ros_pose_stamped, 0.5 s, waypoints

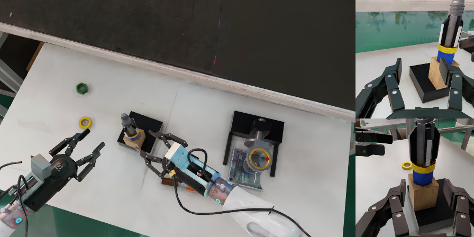R 436 142 135, 41 87 -27, 91 -42 1, 56. L 412 285 148, 88 -47 -11, -47 -88 5, 58. Camera 232 5 931, 34 7 -94, 20 -98 0
right_pose: {position: {x: 0.4363, y: 0.1423, z: 0.1352}, orientation: {x: -0.670, y: -0.432, z: -0.511, w: 0.323}}
right_gripper: {position: 0.0557}
left_pose: {position: {x: 0.4118, y: 0.2851, z: 0.1480}, orientation: {x: 0.726, y: -0.163, z: 0.644, w: 0.181}}
left_gripper: {position: 0.0580}

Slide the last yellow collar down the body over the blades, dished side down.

right_pose: {position: {x: 0.4365, y: 0.1423, z: 0.1354}, orientation: {x: -0.670, y: -0.431, z: -0.511, w: 0.323}}
right_gripper: {position: 0.0561}
left_pose: {position: {x: 0.4475, y: 0.3665, z: 0.0875}, orientation: {x: 0.881, y: -0.229, z: 0.388, w: 0.144}}
left_gripper: {position: 0.0594}
